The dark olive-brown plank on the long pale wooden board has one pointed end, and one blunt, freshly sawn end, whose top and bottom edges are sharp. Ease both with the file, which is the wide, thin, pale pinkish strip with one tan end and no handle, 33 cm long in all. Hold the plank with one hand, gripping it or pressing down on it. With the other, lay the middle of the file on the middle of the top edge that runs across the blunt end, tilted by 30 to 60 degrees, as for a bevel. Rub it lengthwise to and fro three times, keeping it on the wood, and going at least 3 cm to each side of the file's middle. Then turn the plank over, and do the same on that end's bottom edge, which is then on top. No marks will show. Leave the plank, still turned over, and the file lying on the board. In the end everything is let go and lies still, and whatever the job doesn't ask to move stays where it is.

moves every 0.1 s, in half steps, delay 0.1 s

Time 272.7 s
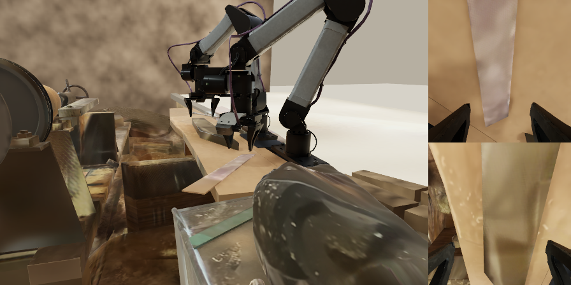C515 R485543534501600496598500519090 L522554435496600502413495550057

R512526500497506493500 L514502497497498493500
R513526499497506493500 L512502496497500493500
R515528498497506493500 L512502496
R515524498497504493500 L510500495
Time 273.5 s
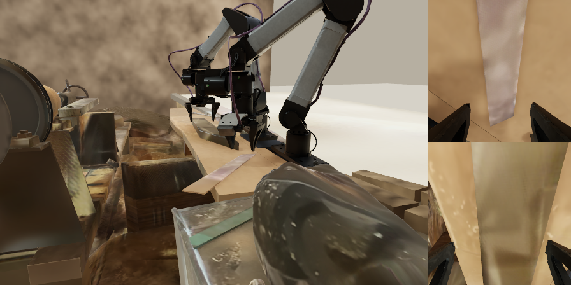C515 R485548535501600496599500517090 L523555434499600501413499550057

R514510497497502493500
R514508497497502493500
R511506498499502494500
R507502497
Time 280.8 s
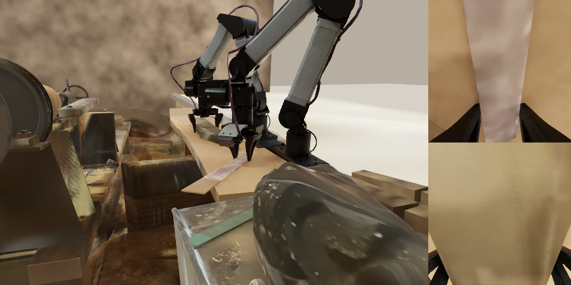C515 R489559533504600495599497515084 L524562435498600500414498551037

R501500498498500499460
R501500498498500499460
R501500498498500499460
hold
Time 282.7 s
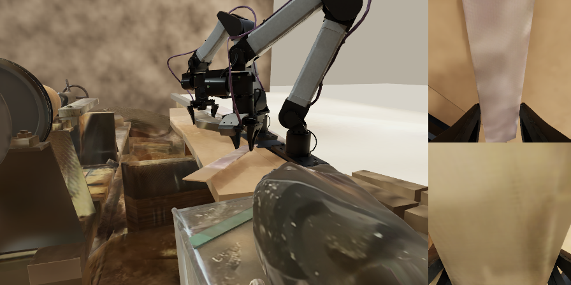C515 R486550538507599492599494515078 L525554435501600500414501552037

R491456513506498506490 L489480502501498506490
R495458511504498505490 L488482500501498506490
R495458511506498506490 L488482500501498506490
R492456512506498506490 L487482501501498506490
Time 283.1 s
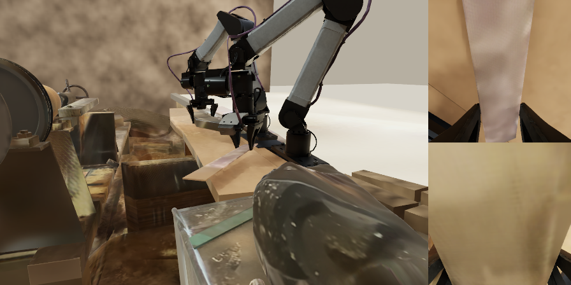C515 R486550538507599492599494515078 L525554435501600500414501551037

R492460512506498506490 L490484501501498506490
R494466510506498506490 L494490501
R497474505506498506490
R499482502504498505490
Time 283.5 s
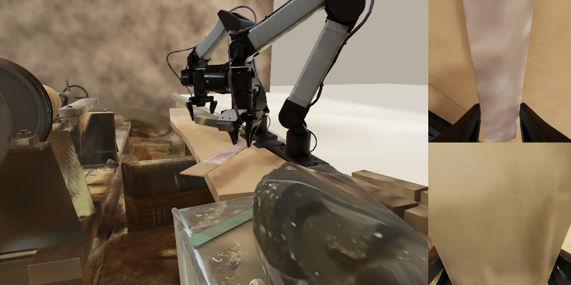C515 R485547540506600493599495515078 L523552435499600501414498551037

R500488500
hold
R497502501
R496504502
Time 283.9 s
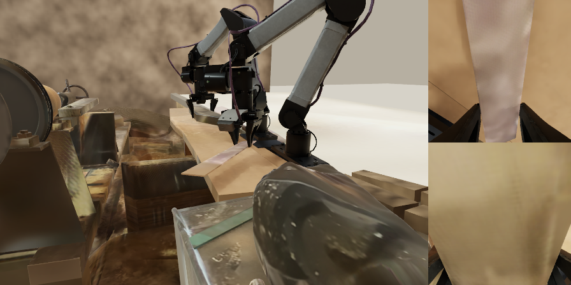C515 R486544539505600494599496516078 L524552435499600501414499551037

R496504502
R490504527500496500490 L498498503502516504490
R483502549501492498490 L499494509505530508490
R471502574499488497490 L499492513507540512490
R465510589498488496490 L502492515509546513490
R473518568496488495490 L506498513507540507490
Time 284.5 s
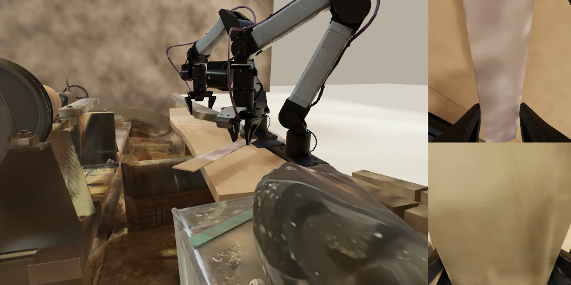C515 R482542547504600495598497518078 L522550436494600503420493559037

R480520561495484492490 L510502514506542506490
R485518557492482490490 L512504515506544506490
R485516552492482490490 L512506515507540504490
R481516564493474493490 L512504515507542507490
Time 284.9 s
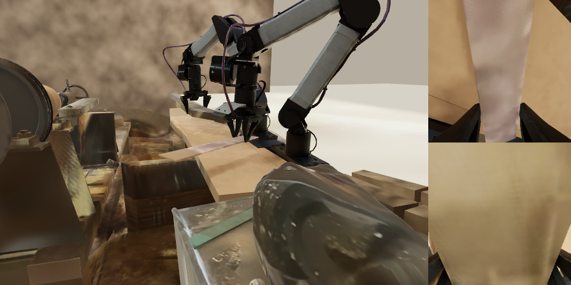C515 R477542558504600495597497524078 L522548437489599508432487572037

R480514568494468494490 L511506516507544507490
R486514555493468493490 L511506516507542507490
R486516555494460494490 L508504517508546510490
R487518554493454493490 L507502519510552511490
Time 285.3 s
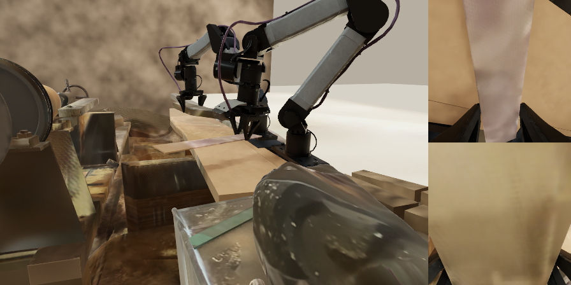C515 R473543570504600496593498536078 L523547438487598513446482582037

R487518546493446493490 L507502519509558515490
R486520544496442495490 L504500519511562516490
R494520527499440497490 L503502518510562518490
R500516514499440497490 L499502516510564518490
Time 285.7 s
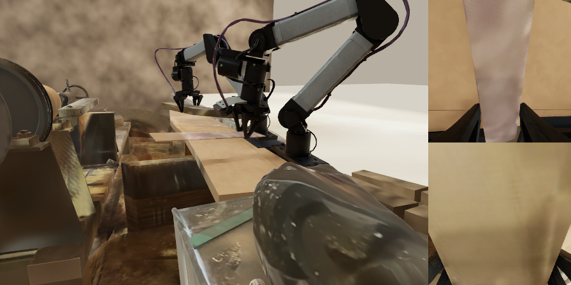C515 R470544580503600498582498557078 L523546439484597520468476592037

R506514502499440497490 L498502515509564520490
R504514500501440498490 L496502514508566521490
R504514493503440499490 L494502513508568524490
R507514485503440499490 L494502513510568525490
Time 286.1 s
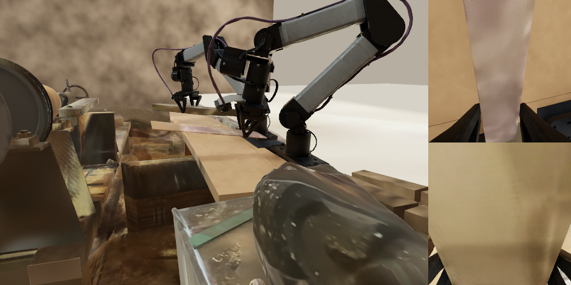C515 R471545580503600498563500578078 L522546439483595526495473596037

R508504477506440502490 L492502512509568527490
R508482477510440504490 L491500513509570530490
R503462473513438509490 L491500513509572530490
R497454472517436511490 L490498512511572531490
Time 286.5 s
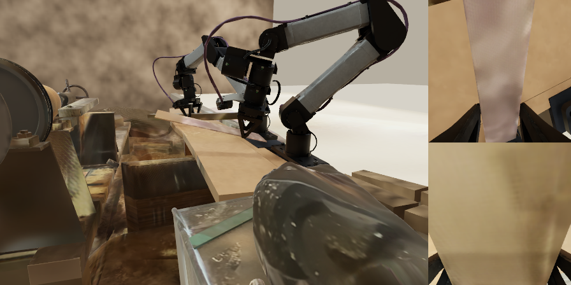C515 R476552576507600493540503591078 L521546437482593531522473594037

R498460466514436511490 L488500511510572533490
R501470461512436508490 L488500511511572535490
R505482458510438506490 L486500510511572535490
R509488456510438504490 L486500510511572535490
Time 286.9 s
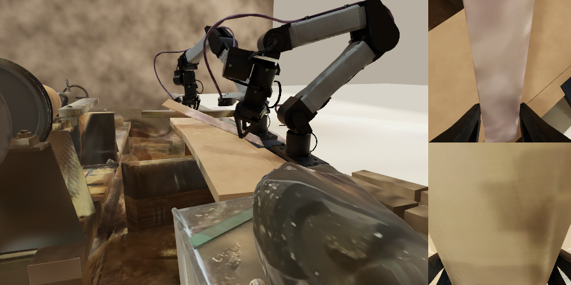C515 R479548570504600497512503599078 L519545434480592535548478585037

R509490456510438504490 L486500510512572536490
R508488458511438505490 L485496509512572536490
R506488457510438506490 L484494511514570537490
R506490457510440506490 L484492511513570539490
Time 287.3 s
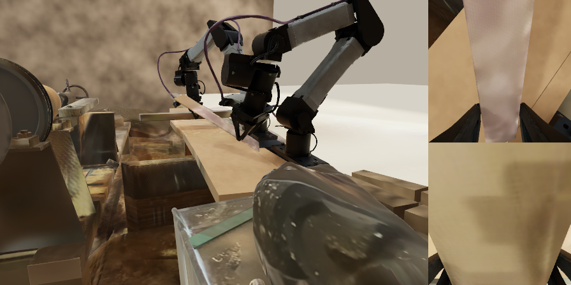C515 R483548562504600497483504599078 L518547431483590539570483569037

R506494454510440506490 L479488510514568542490
R507498452510440506490 L476484508515566543490
R508500450508440505490 L474482507515564543490
R508500450508440505490 L475480505518562542490
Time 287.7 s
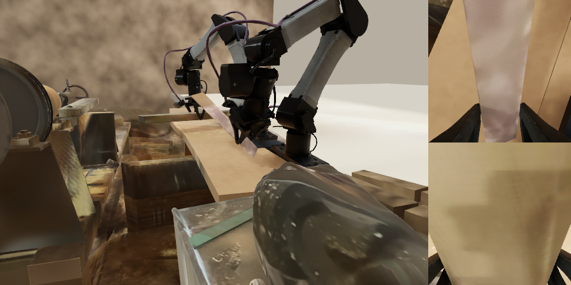C515 R486548554502600498457503590078 L517548428487589543588490547037

R508502450508440505490 L477482509519544533490
R506504449508440505490 L481484514521526523490
R507508448507440504490 L484484521521514518490
R507510448507440504490 L486482526522506514490
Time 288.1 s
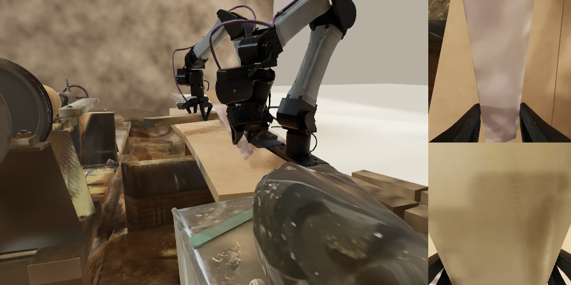C515 R489548546500600498433502574078 L514548426488588546596498529037

R508512446507440504490 L487482527522504514490
R508512443507440504490 L488482530521502511490
R509514442507442504490 L489482529521502511490
R507516440507442504490 L489482529521500511490
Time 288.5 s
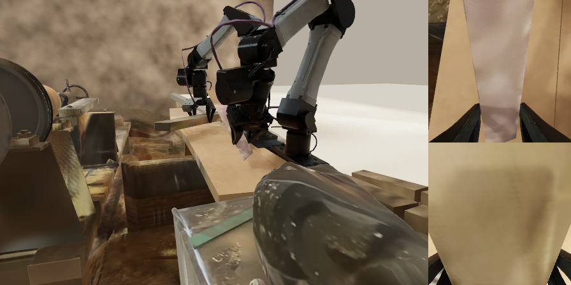C515 R492548537500600498415500552078 L514548426488588546596499527037

R507518440504444505490 L490484527521500508490
R507520440504444505490 L492486523519500507490
R508520439504444505490 L493488519516498505490
R507520440504446505490 L494492513511498505490
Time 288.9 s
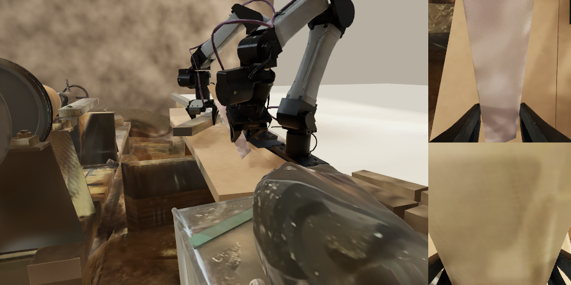C515 R494549527499600499403499526078 L513547428486585551596500526037

R503518459502460504490 L496494510506498502490
R499526468502468504490 L500498504
R495530475504474505490
R496534473504476505490
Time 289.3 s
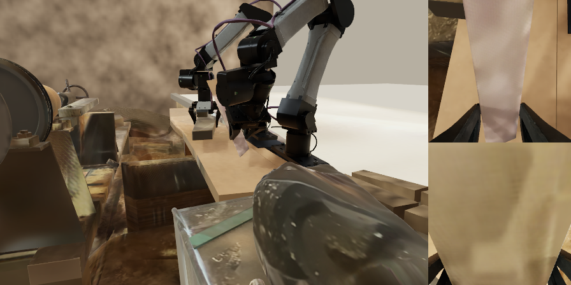C515 R495550520498600498400498505078 L512545429484582555596501527037

R494526480504482505490
R493526488502488504490
R490528496502494504490
R493532496502494504490
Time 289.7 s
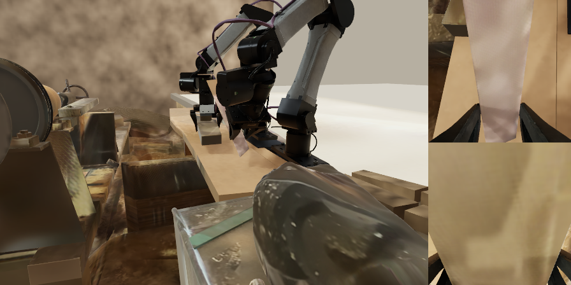C515 R496553517498600498400498497078 L512545429484582555596501527037

R493528496
R496530495
R496532495
R498536496501496498490
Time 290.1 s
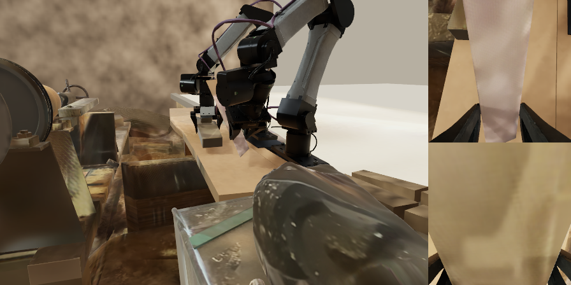C515 R496555517497600499400497496078 L512545429484582555596501528037

R497532498
R495530497
R497526498
R498526496
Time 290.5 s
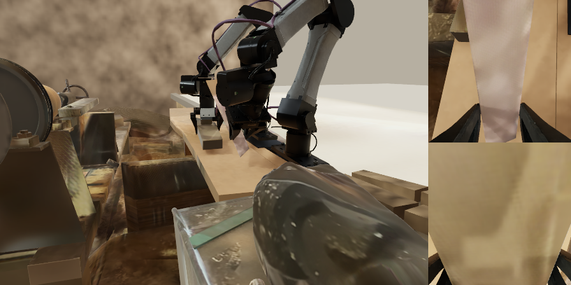C515 R495556517496600499400496496078 L512545429484582555596500528037

R499526497
R499526497
R501522498
R500512500
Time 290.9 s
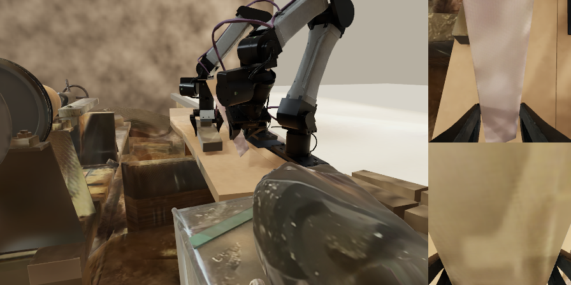C515 R495558516497600499400497495078 L512545429484582555596500528037

R498504499
hold
hold
hold
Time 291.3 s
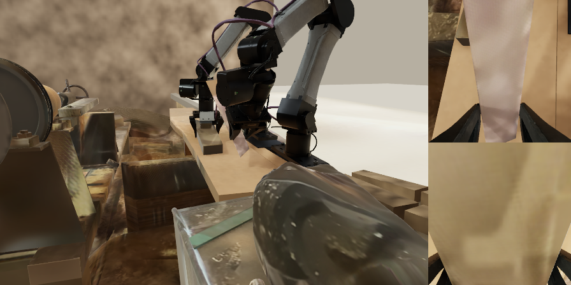C515 R495559517497600500400497494078 L513545429484582554596501528037

hold
R503504499
R502510501
R502510501500502500514
R503510499500502500511
R506510499499502497511
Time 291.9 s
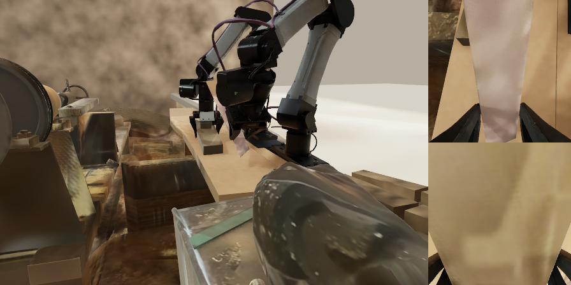C515 R494559517496600500400496494083 L513546429484582554596500528037

R511510498
R514510497
R511510498
R518498495498500492500
R524488492498500489500
R519448493497500493500
R508410495499500497500
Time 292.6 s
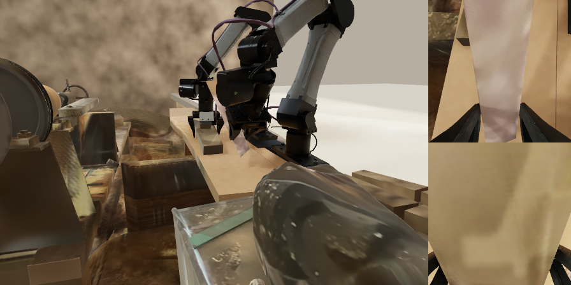C515 R495558516497600500400497494088 L513546429484582554596500528037

R501418498501522503500
R512452496499542497500
R523488491494578494500
R528502489491606492500
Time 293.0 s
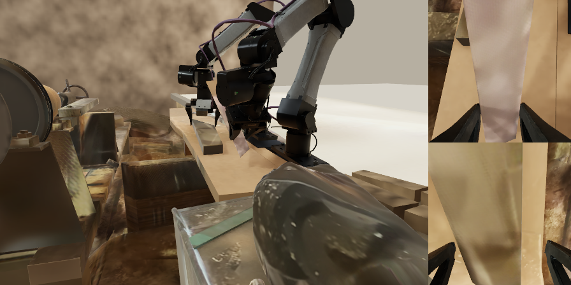C515 R493547517492600502400492505089 L513546429484582554596500528037

R519500493492634497500
R513500494494652498500
R512500496494662501500
R510500495494668501500
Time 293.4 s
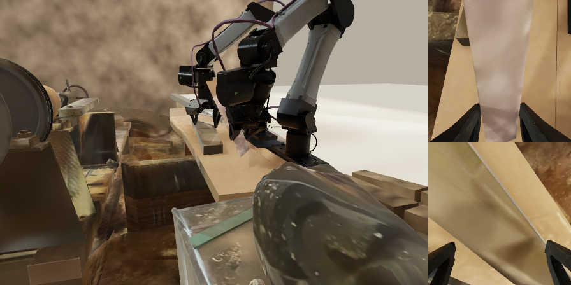C515 R496548514493600503421492561089 L513546429484582554596500528037

R509500496494672501500
R509500496496674502500
R507500497495674504500
R507500497495674504500
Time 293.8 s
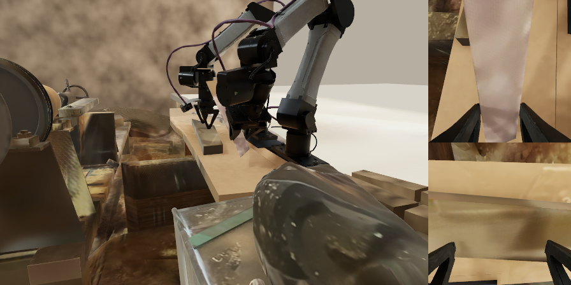C515 R497548510494600507489493599089 L513546429484582554596500528037

R507500497495672504500
R507500497495668504500
R507500497495654504500
R505500496496640502500
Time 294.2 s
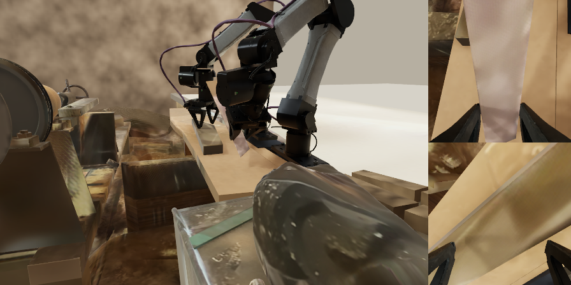C515 R494548507497600509564495577089 L513546429484582554596500528037

R508500477486608496500
R511502460477582492500
R510502447470560491500
R508500446470546491500
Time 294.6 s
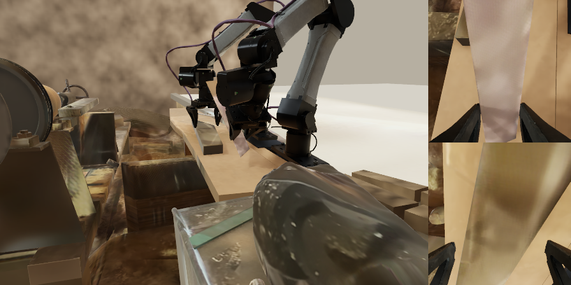C515 R492548504501600503593498535089 L513546429484582554596500528037

R505498451473536490500
R505496465479526492500
R504496472483522494500
R504496474485518493500
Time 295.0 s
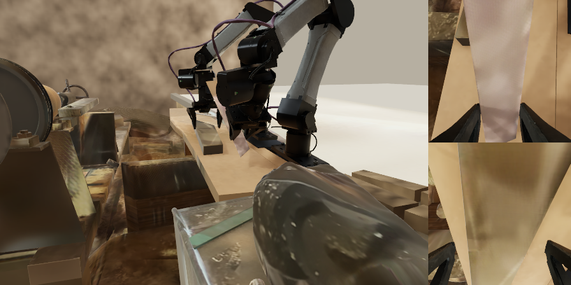C515 R491548498503600491598498519089 L513546429484582554596500528037

R504498474485516493500
R506498473485516493500
R506498473484514492500
R507498474485514493500
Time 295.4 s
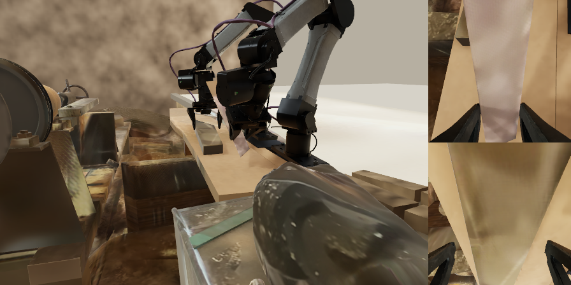C515 R491548496504599486599498513089 L513546429484582554596500528037

R508498479488510492500
R507498485492508495500
R509498489494504494500
R510500492496502495500
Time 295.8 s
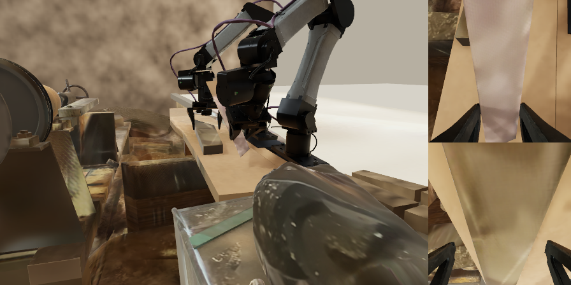C515 R491547495504598482600498508089 L513546429484582554596500528037

R509500494496502495500
R509500494496502495500
R509500494496502495500
R507500497
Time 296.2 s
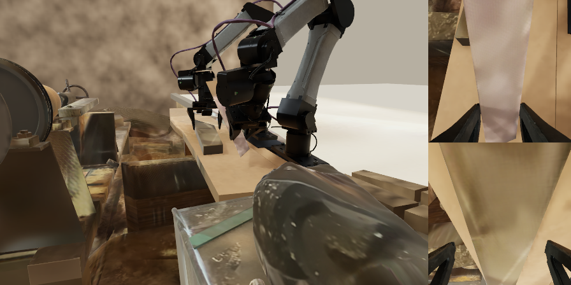C515 R491547494504598480600497508089 L513546429484582554596500528037

R506500499
hold
hold
hold
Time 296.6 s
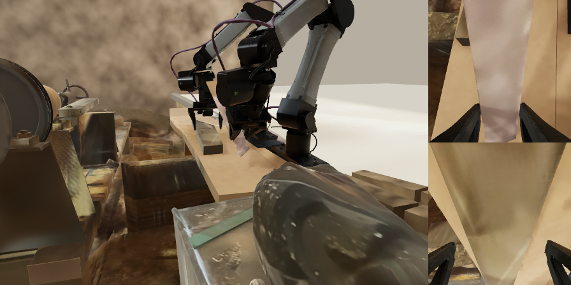C515 R492547494506598479600496507089 L513546429484582554596500528037

hold
R496504502
R493510503501500503500
R493516500
R491520499
R494518498
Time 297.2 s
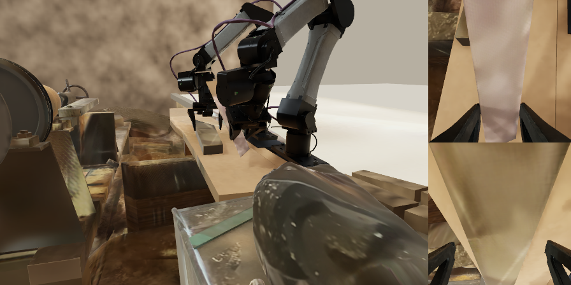C515 R491548494506598479600495507089 L513546429484582554596500528037

R496518500
R497520498
R498518496
R500520496
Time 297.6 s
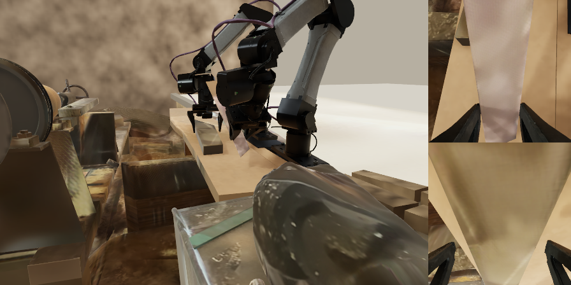C515 R491550494506598479600496507089 L513546429484582554596500528037

R499520494
R499522494
R500522493
R500522493
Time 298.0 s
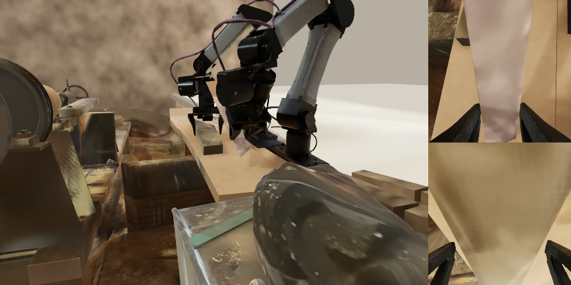C515 R491552493506598479600496507089 L513546429484582554596500528037

R500520493502500501500
R499522494
R499522494
R500522496
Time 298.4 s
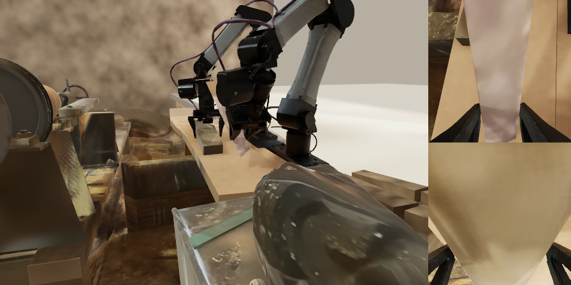C515 R492555492506598479600495507089 L513546429484582554596500528037

R500516496
R498512499
R498508499
R500508500
